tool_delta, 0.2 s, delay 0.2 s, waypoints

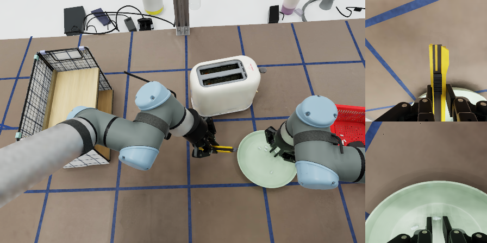R 266 779 247, 0 100 1, 58 1 -82, 17. L 58 714 244, 48 87 -15, 30 0 95, 20. Camera 799, -5 90 43, 100 6 0

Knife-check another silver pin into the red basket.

R500500502500500499500 L500500499500500500480
